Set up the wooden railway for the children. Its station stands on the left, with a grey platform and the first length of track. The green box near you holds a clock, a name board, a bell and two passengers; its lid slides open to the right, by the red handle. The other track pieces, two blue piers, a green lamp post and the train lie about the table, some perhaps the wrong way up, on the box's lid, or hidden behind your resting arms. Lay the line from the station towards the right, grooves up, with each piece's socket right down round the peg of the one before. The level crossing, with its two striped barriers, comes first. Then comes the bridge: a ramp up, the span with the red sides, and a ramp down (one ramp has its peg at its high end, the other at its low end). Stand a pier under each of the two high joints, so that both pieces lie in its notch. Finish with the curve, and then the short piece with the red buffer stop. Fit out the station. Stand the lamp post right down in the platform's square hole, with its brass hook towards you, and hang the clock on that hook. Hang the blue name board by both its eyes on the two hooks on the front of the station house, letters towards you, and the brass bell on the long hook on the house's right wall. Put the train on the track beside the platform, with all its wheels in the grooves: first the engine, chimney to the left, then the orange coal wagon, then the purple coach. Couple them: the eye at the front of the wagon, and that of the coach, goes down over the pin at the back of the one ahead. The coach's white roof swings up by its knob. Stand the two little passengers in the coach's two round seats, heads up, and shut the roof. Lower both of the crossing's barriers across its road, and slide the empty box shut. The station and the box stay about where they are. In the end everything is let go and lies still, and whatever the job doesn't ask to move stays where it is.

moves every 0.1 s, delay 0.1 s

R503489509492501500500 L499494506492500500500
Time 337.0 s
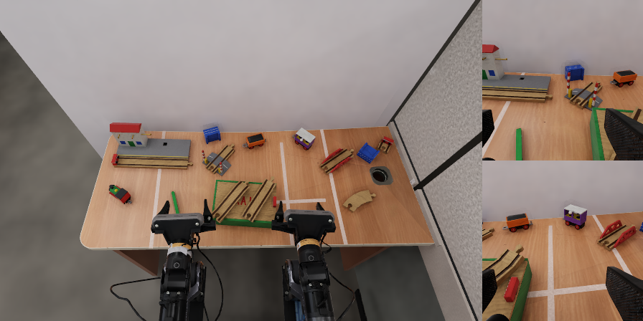C560 R544695327502538593600502497100 L463691328496527596600497505100

R505477517485502500500 L498487513484500500500
R508462528483502500500 L496473525477500500500
R511454533485502500500 L495463534475501500500
R517458526482502501500 L491462530474500499500
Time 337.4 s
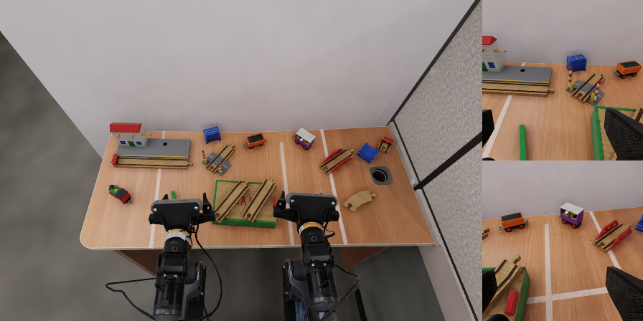C560 R546686333505550586600501493100 L462686332495544589600499506100

R520463517478502502500 L488465522473499498500
R523472503473503503500 L486472508470496496500
R526479494470506504500 L483478498468494496500
R527485489470507503500 L481483492470492496500
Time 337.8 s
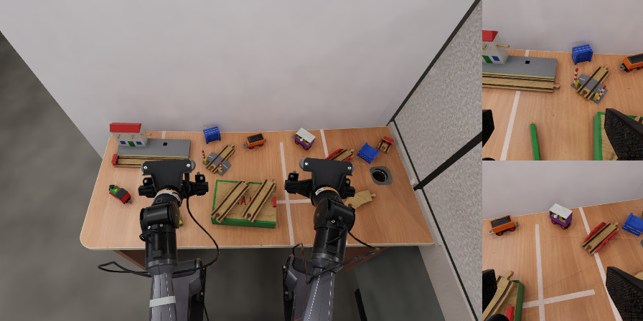C560 R553672339507568573599502489100 L459674339494569572600499509100

R526488488472506503500 L481486490472492496500
R518495490481505502500 L488492493481494497500
R510500494489503501500 L494497496490497498500
R505503497495502500500 L498501498496498499500
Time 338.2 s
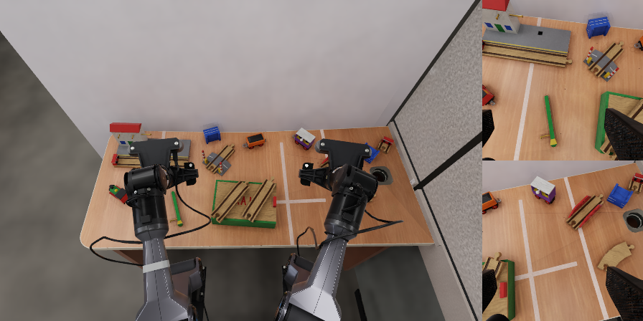C560 R559667336509585553599500483100 L453669337492586551599500516100

R504503499497501500500
R503502500
R503502500
R503501500
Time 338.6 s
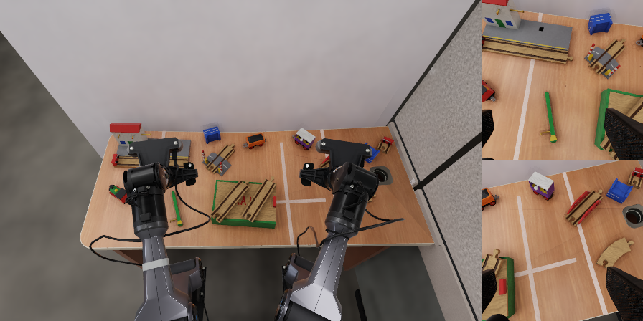C560 R560668335509586551598500483100 L453669336492587549599500517100

hold
hold
hold
hold
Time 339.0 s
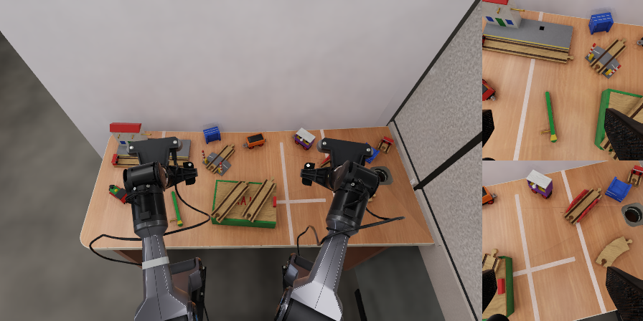C560 R560668335509586550598500482100 L453669337492587549599500517100

hold
L504506507498491494466
L508512514497482488466
L513517521496472482479
L516519526495467480500
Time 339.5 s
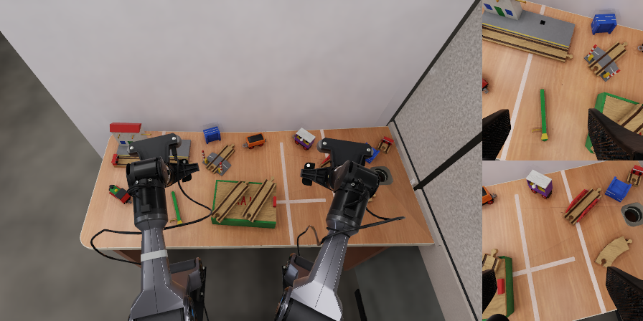C560 R560668335509586550598500482100 L455672339493589545595492529068

L517519529496465479500
L517519531497464478500
L518519531498464478500
L519519532498464477500
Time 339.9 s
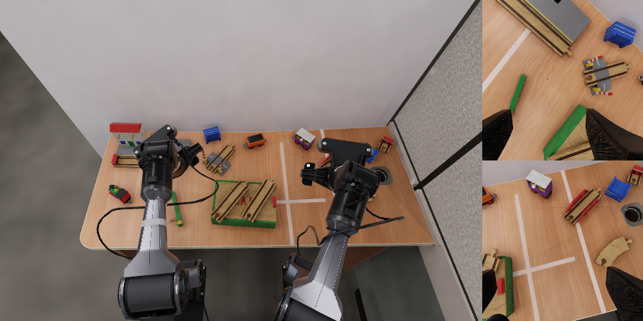C560 R560668335509586550598500482100 L459680347498594534573478565066

L521519532498464476500
L521518532497463476500
L522518531497463476500
L522518531497463476500
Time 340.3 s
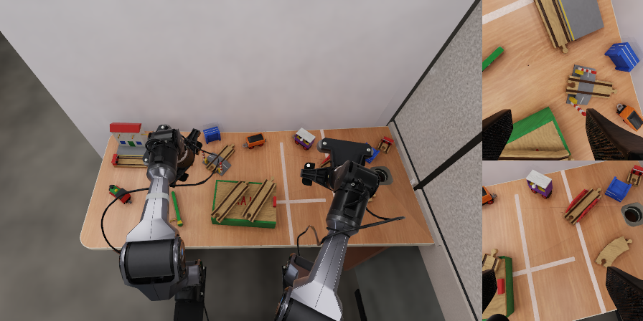C560 R560668335509586550598500482100 L465687356507595530532470590066

L521519532497464477500
L521518532497464477500
L521518532497463477500
L521518532497463476500
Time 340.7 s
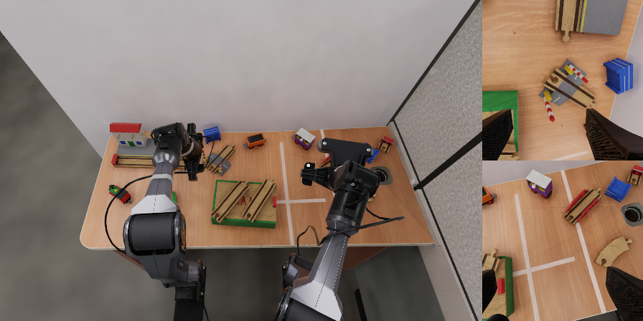C560 R560668335509586550598500482100 L471695365518594529486474595066

L521518532497463476500
L521518532497463476500
L521519532497463477500
L520519532497463477500
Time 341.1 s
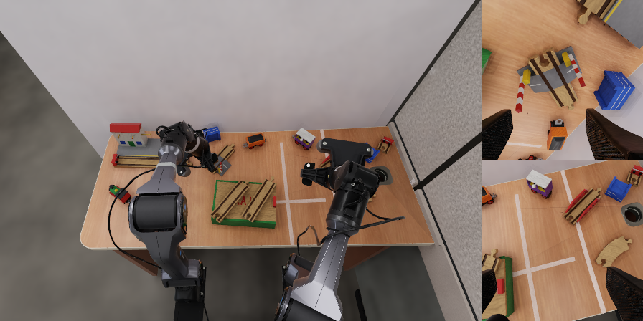C560 R560668335509586550598500482100 L477702375528590533443488581066

L516530525497472485500
L512540518498482493500
L507531509499491498500
L504517503500496499500
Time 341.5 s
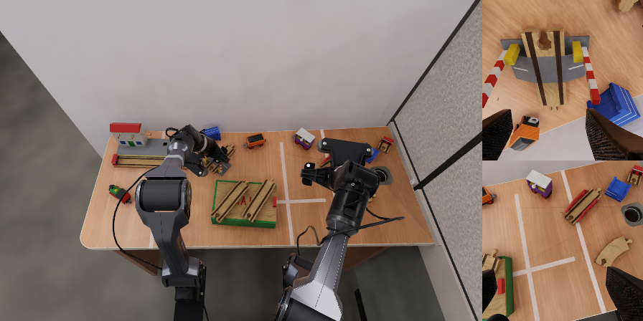C560 R560668335509586550598500482100 L482712382531587538421501561066

L502504501
hold
hold
hold
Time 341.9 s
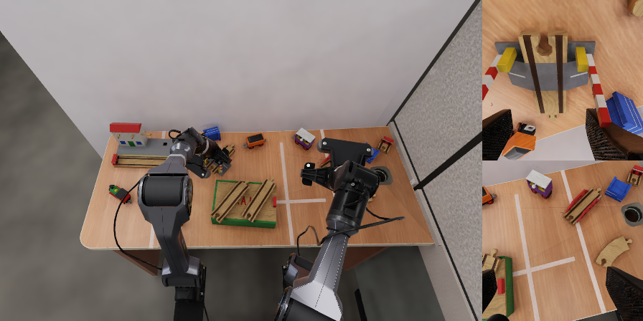C560 R560668335509586550598500482100 L482715383530587538420502559066

hold
hold
hold
hold
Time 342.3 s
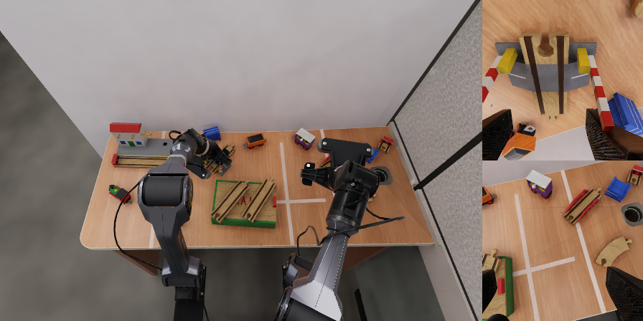C560 R560668335509586550598500482100 L482715383530587539419502559066

hold
hold
L507512508
L513525515501500500500
L514530517
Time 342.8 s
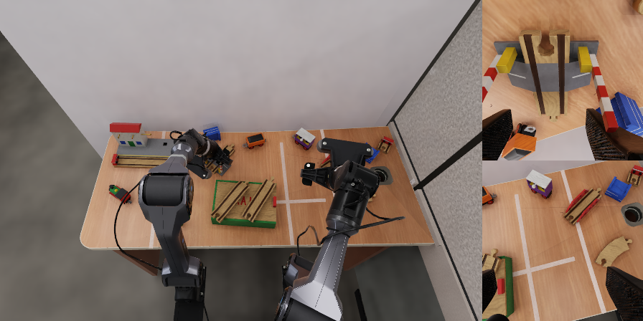C560 R560668335509586550598500482100 L484717384530587539420501559066

L511529516
L505522507
L502510505
L500508501
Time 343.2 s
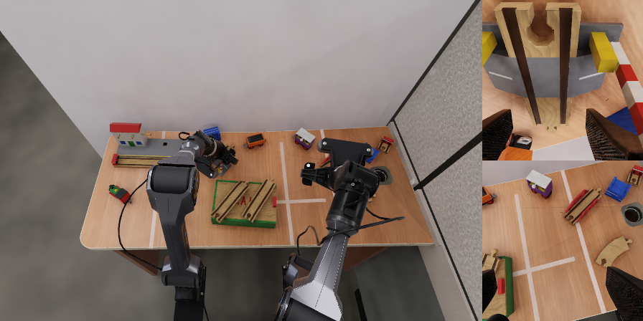C560 R560668335509586550598500482100 L487723388531586541419501559066

L499509500
L499509499
L498508499
L498508498
